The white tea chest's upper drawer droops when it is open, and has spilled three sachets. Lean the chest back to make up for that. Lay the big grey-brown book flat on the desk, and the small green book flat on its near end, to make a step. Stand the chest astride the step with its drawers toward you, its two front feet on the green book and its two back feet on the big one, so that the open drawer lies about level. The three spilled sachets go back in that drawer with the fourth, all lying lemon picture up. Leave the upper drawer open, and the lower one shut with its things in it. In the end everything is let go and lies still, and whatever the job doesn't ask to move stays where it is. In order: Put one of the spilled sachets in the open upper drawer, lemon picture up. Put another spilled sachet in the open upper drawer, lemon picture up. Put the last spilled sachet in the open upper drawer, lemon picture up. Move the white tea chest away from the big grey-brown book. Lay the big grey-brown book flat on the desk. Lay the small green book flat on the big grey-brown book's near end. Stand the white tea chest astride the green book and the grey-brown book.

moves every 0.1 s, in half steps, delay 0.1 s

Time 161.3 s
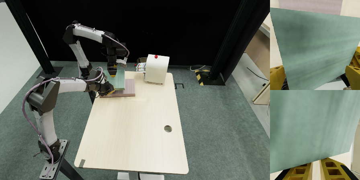C546 R462688428553571546576436510008 L460677459503596474509474404094

R477452532518498494500 L457508496480504504500
R482454530518498494500 L461508493480504504500
R486456529518498494500 L463506491480504504500
R488458527516498495500 L463506489482502504500
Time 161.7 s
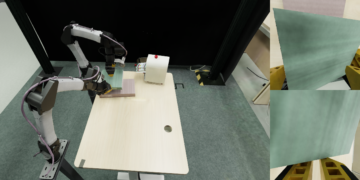C546 R459688430554570547576436509008 L457678460503596473508473404094

R494464525516498495500 L467510487482502504500
R498470524516498495500 L471514486482500506500
R500472522514496497500 L475514484482500506500
R500472520514496497500 L481508484482500504500
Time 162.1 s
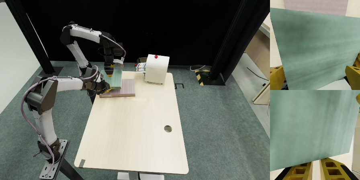C546 R458688430555569547576435508008 L455679461502596474508474404094

R500470520514496497500 L483504483482500502500
R500470520514496497500 L485502483482500502500
R498470520514494497500 L485502483482500502500
R498470520514494497500 L485502483482500502500
R498470520512494497500 L485502483482500502500
R498470520512494497500 L484502481482500502500
R498470520512494497500 L484502481482500502500
R498496518512490497500 L478526482482496502500
R496516518512488497500 L474546480482492502500
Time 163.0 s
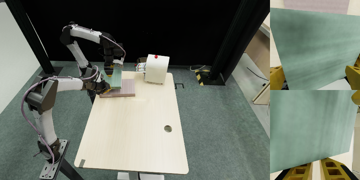C546 R458688431555569547575435507008 L455680461502597474507474404094

R493524515510484497500 L470548478480490504500
R491526513508486499500 L474540476478492506500
R493520513508486499500 L478534476480494504500
R495516512508488499500 L480530476480496504500
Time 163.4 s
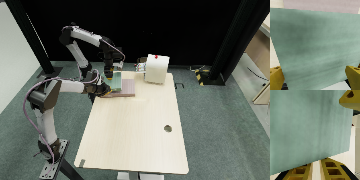C546 R458695431555567549575434507008 L454688462503597474510474404094

R495508512508488499500 L480524476480498504500
R495504512508488501500 L482520475480498504500
R495504512506488501500 L482518475480498504500
R495506512506488501500 L482520475480498504500
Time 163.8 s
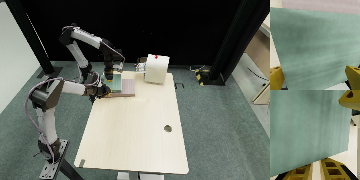C546 R458698431555567549575434507008 L454692462504597474510474404094

R493506513506488501500 L482520475480500506500
R493508511506488501500 L482522475480500506500
R493510511506488501500 L482518475480500506500
R493508509506488501500 L480512476478498506500
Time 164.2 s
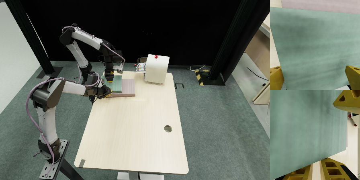C546 R458699432556566550574433506008 L454694462504597475510475404094

R491506509504490502500 L480506474478498506500
R491506507502490504500 L480506474478500506500
R491506507502490504500 L480506474478500506500
R491506509504490504500 L480504474478500506500
R491506509502490504500 L480504474478500506500
R491506507502490504500 L480504474478500506500
R491506509504490504500 L480506474478500506500
R494506495502490504500 L489506491478500506500
R496506480502490504500 L497504510478500506500
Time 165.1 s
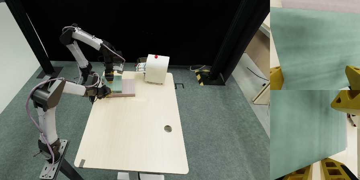C546 R459699432556565551574432506008 L454695462504597474511474404094

R497506470502490504500 L496504518480500504500
R499504462502490504500 L496498522484502501500
R501476464500492502500 L494460523492502499500
R505452465 L494426525
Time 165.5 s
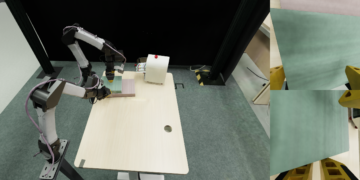C546 R456700430550567555575435510008 L454692463500593464511464407094

R513436465 L515416529505500488500
R526418470503504494500 L535424535508500477500
R532424471505508492500 L548442540512500473500
R534434473507508489500 L554454546514500473500
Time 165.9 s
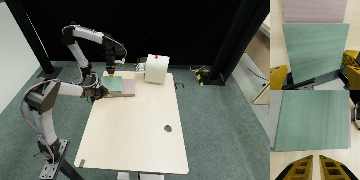C546 R453695428547569554577437513008 L460680463509592463506462408094

R536442475507508489500 L554462548514500475500
R533448469505508490500 L560464549514500473500
R533454461503508490500 L563466551516500473500
R534460457503508492500 L561466551516500473500
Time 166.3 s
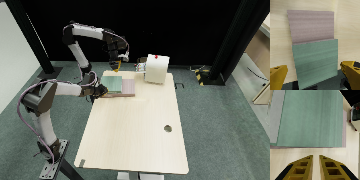C546 R453691428547568557576436512008 L472672466523590464497464407094

R533468437501510492500 L563466551516500473500
R531480421499510492500 L563466553516498473500
R529484415499510492500 L561468553514498473500
R531482417499508492500 L561468553514498473500
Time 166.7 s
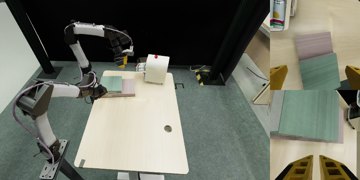C546 R453690420547568556576437512008 L486663469540585466488468406094

R529478419501508492500 L563466553514498473500
R529478421501508492500 L561468553514498473500
R527480439503508490500 L563468555516496473500
R526482458501508490500 L563470557516496473500
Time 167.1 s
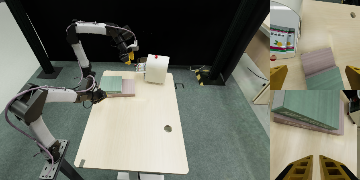C546 R453689414548568556576436512008 L498656472554577467480474406094

R525484466501508492500 L561472555514496475500
R527484468501508492500 L561476559514496475500
R527486468501508492500 L565476559514496473500
R527486466499508492500 L559482557514496475500
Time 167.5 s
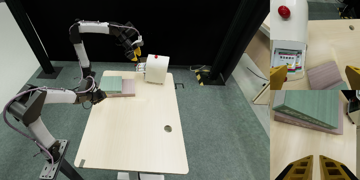C546 R454689413548567556576436512008 L510651474565569467474480406094

R522486474499508492500 L559490559514494475500
R515490485499506494500 L559496559514494475500
R509498491 L555500559512494477500
R507502493 L533508555511492487500
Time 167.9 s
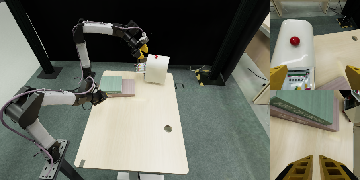C546 R456687410550566556575434510008 L521647476575557467468488406094

R506500496 L525510554509490489500
L525508554509490489500
L523512554509490491500
L519522555508488495500
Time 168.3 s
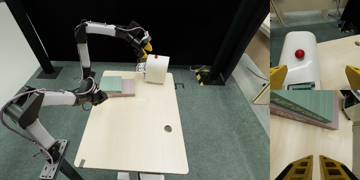C546 R456687409551566555574434509008 L527646477579551466466492407094

L515518555510488495500
L511518555508488495500
L511520555508488497500
L511524553508488499500
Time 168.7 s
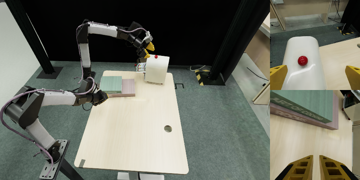C546 R456687409552566555574434509008 L530645478582547466464494407094

L509524553508488499500
L504520552508486499500
L498516552508486501500
L496520552506486503500
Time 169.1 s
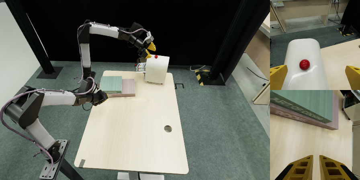C546 R456687409552566555574434509008 L532646478582545466464495407094

L494520551506486503500
L494520551506486503500
L494520553506486503500
L496520543506486503500
L496520526506490503500
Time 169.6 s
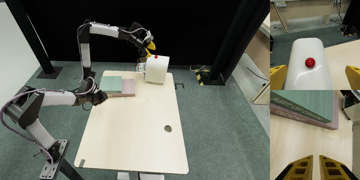C546 R456687409552566555574434509008 L532647484583546470468497405094

L497514512504494504500
L497504508
L498502504
hold
